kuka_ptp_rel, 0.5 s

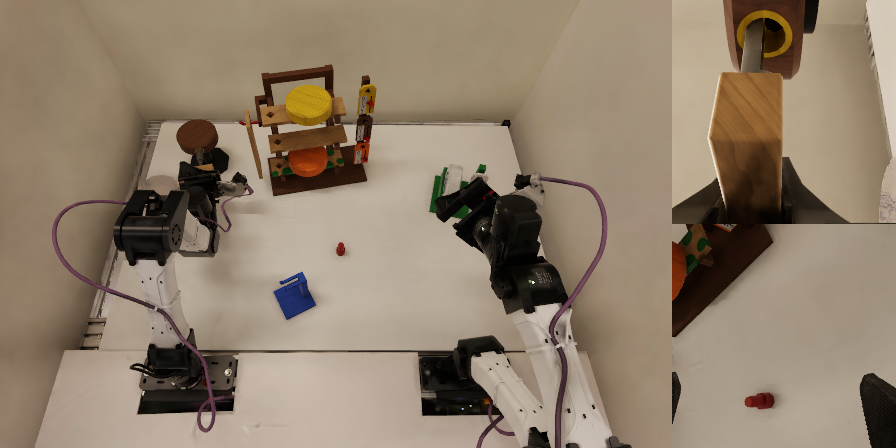R joints 8 42 51 -33 4 43, 266 -256 279, 90 6 -43, -23 -77 -59, 82. L joints -1 125 44 80 -14 90, 500 375 118, 97 23 -1, -1 0 -100, 15. Camera -166 -8 964, 50 -1 -86, 0 -100 1

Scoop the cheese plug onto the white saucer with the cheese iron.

L: PTP_REL {A1 0.35, A2 2.15, A3 3.28, A4 -0.34, A5 -0.24, A6 -0.01}
L: GRIP(0.0)
